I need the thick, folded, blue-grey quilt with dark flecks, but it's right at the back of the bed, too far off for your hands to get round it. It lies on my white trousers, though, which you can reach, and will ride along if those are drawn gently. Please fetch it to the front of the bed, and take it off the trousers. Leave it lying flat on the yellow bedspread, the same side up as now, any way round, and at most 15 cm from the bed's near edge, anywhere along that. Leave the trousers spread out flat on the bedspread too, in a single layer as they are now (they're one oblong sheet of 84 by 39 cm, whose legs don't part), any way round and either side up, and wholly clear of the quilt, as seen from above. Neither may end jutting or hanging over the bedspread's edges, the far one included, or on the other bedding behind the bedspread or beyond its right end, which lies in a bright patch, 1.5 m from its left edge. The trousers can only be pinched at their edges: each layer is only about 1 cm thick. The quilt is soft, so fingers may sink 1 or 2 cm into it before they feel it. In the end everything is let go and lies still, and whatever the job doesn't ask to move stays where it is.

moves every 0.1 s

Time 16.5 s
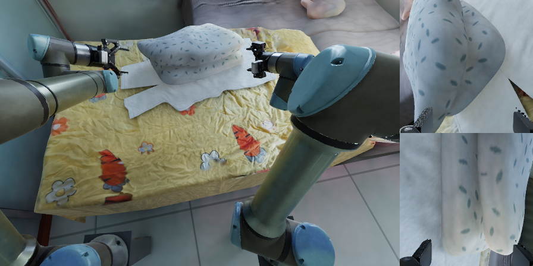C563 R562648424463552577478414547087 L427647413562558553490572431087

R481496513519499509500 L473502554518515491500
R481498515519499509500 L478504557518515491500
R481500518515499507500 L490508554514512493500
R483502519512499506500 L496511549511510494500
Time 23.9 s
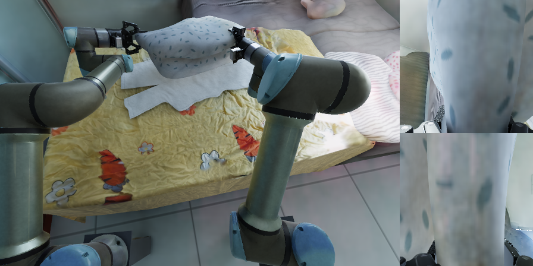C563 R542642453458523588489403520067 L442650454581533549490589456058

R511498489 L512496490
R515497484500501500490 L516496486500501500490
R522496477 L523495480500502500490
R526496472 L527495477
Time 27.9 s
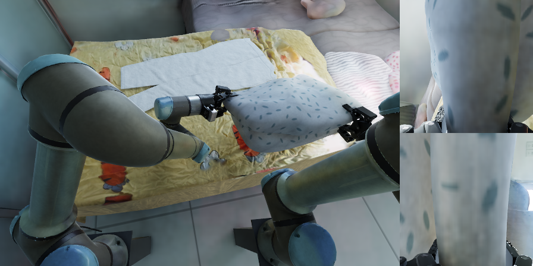C563 R642645348473522594490403520066 L543655364588531536485590459057

R507518493 L508516493
R504517495 L505516496
R502512499 L503512498
R501510499 L501509499
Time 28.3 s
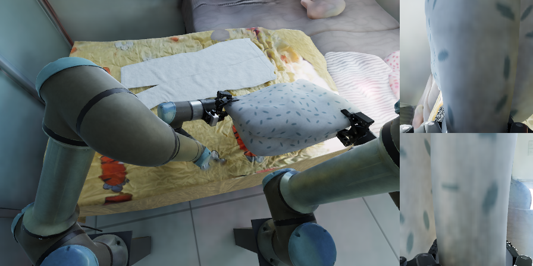C563 R644650346473522594490403520066 L545660363588531536484590459057

R500505500 L501504500
R499503500
hold
hold
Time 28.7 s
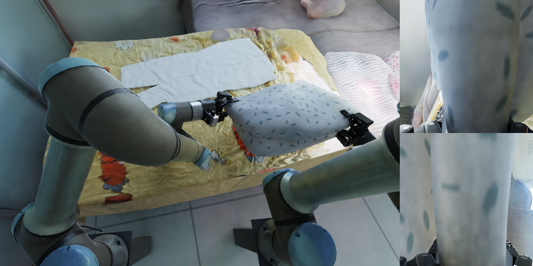C563 R644650346473522594490403520066 L545660363588531536484590459057

R499501500500500500522 L500500500500501500530
R499501500500500500522 L500500500500501500530
R500501500500500500522 L500500500500501500530
R500501500500500500517 L500500501500500500522
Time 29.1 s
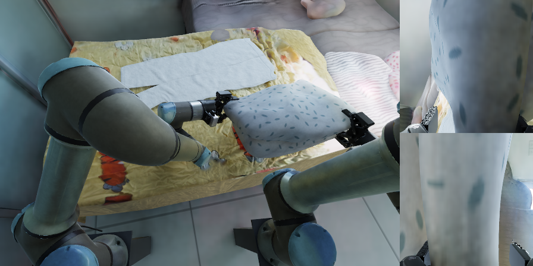C563 R644651346473522594490403520082 L545660363588532535484590459077

R500501500500500500505 L500500501500500500510
hold
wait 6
R500501500 L500501500
R500502500 L500502500
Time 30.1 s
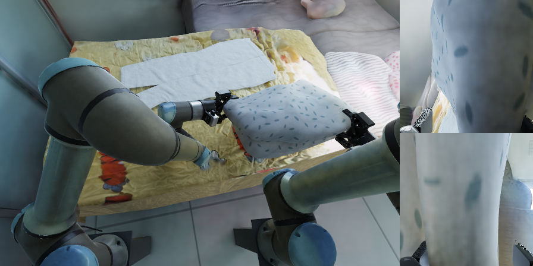C563 R644651346473522594490403520088 L545661363588532535484590459087

R500504500 L500504500
R500505500 L500504500
R501503498 L498503499
R501501496 L496501499
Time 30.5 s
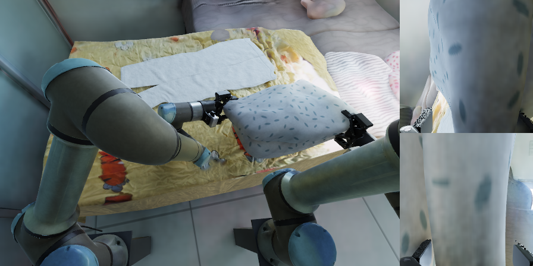C563 R643652346473522594490403520088 L545662363588532535484590459087

R503499491 L492500497
R506498488 L488499495
R508497480 L481496492
R509496475 L476495490
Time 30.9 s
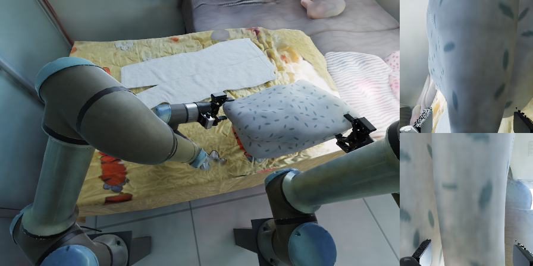C563 R644652342473522594491403520088 L541662361588532535484590459087

R513492464 L466491486
R515488458 L459488483
R515478457 L458477483
R513471461 L463470485
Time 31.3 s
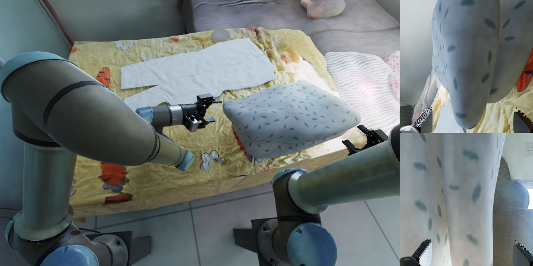C563 R648649328473522594491403520088 L527658356588532535484590459087

R510467472 L474466489
R508469481 L482468493
R504477491 L492476496
R503484494 L495483498
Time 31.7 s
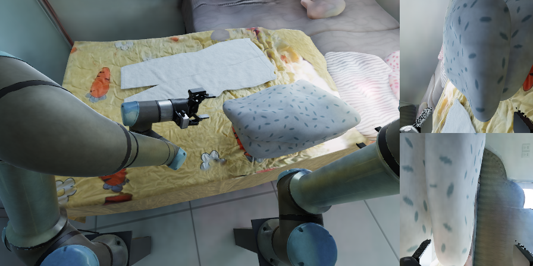C563 R651637320473522594490403520088 L519647353588532535484590459087

R502492498 L498492499
R502496499 L499496499
R502498499
R501499499
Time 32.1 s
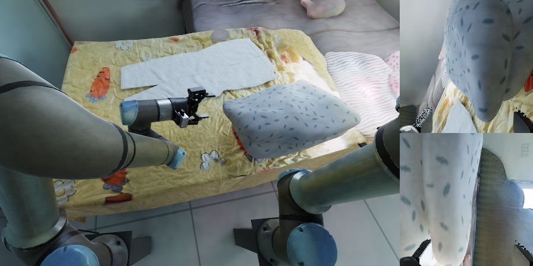C563 R651636319473522594490403520088 L519646353588532535484590459087

hold
hold
hold
hold
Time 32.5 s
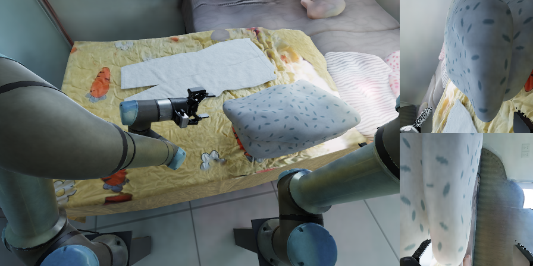C563 R651636319473522594490403520088 L519645353588532535484590459087

hold
hold
hold
hold
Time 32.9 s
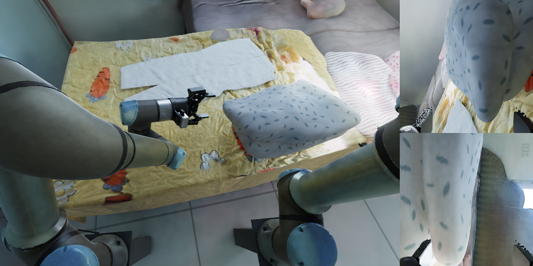C563 R651636319473522594490403520088 L519645353588532535484590459087

hold
hold
hold
hold
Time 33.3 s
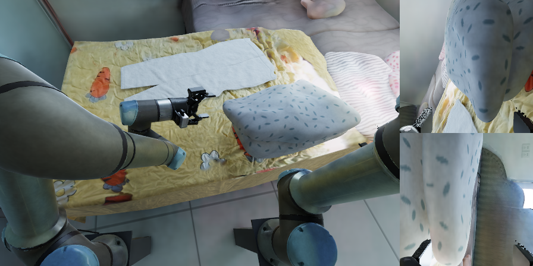C563 R651636319473522594490403520088 L519645353588532535484590459087

done
